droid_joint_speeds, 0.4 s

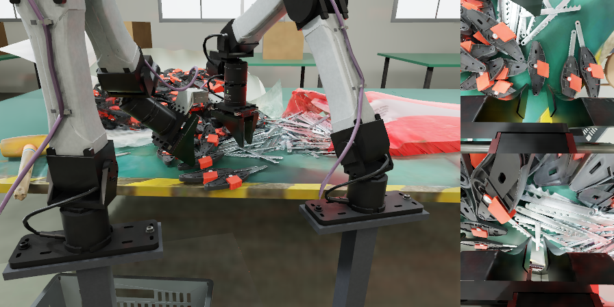R joints 21 119 89 -58 -1 -10, 341 -101 35, 3 2 -100, 52 -85 -1, 25. L joints -19 87 35 -2 35 38, 271 53 29, 27 -70 -66, -93 -36 0, 41. Camera -462 124 316, 91 -22 -36, -23 -97 0

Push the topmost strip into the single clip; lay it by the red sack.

[0.00, 0.00, 0.00, 0.00, 0.00, 0.00, 0.71, 0.01, 0.00, 0.00, 0.00, 0.00, 0.01, 0.52]
